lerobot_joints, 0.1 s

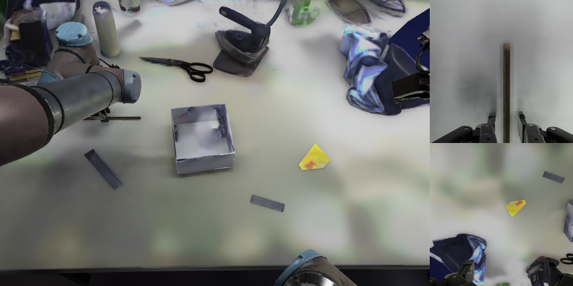R joints 45 -127 110 -95 -71 -40, 373 -360 425, 49 -2 -87, 1 100 -2, 87. L joints 80 -59 98 -128 -89 80, 636 331 24, 0 1 -100, 100 1 0, 30. Camera -1 6 856, 54 -2 -84, -1 -100 2
{"right_j1.pos": 45.3, "right_j2.pos": -127.4, "right_j3.pos": 110.4, "right_j4.pos": -95.0, "right_j5.pos": -70.5, "right_j6.pos": -40.2, "right_grip.pos": 99, "left_j1.pos": 80.4, "left_j2.pos": -59.4, "left_j3.pos": 98.0, "left_j4.pos": -128.3, "left_j5.pos": -89.3, "left_j6.pos": 80.0, "left_grip.pos": 34}

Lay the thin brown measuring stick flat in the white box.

{"right_j1.pos": 45.3, "right_j2.pos": -127.4, "right_j3.pos": 110.4, "right_j4.pos": -95.0, "right_j5.pos": -70.5, "right_j6.pos": -40.2, "right_grip.pos": 99, "left_j1.pos": 80.3, "left_j2.pos": -59.3, "left_j3.pos": 98.3, "left_j4.pos": -128.8, "left_j5.pos": -89.4, "left_j6.pos": 80.0, "left_grip.pos": 34}
